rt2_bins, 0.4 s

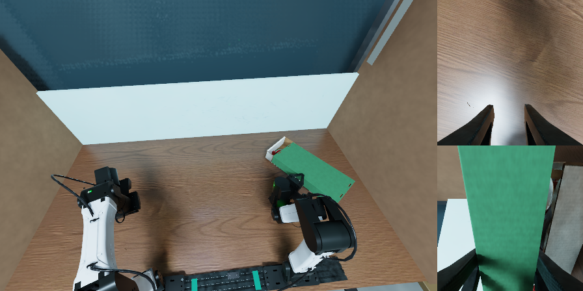R 345 -381 132, 57 -80 -15, -10 11 -99, 43. L 248 335 189, 24 7 -97, 29 -96 0, 28. Camera -45 9 872, 65 -4 -76, -8 -100 -2

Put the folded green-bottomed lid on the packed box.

0 163 118 135 134 121 127 255 129 128 128 128 128 128 176
